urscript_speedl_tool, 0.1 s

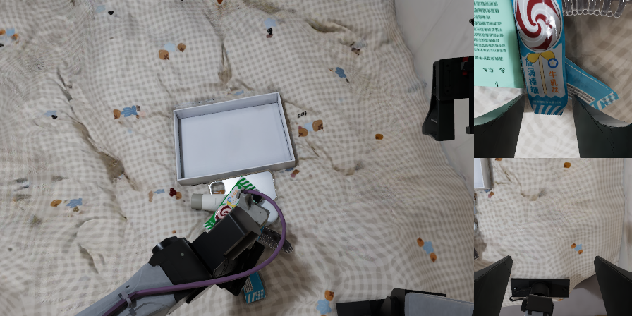R 312 471 234, -4 87 48, 100 -1 9, 87. L -21 743 51, 34 92 19, 81 -19 -55, 50. Camera 810, -2 93 36, 100 2 0

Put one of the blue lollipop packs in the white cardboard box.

speedl(in_tool([0.000, 0.000, 0.000, 0.00, 0.00, 0.00]), a=5) # right
rq_move(0) # right
speedl(in_tool([-0.007, -0.001, 0.025, 0.00, 0.00, 0.00]), a=5) # left
rq_move(107) # left
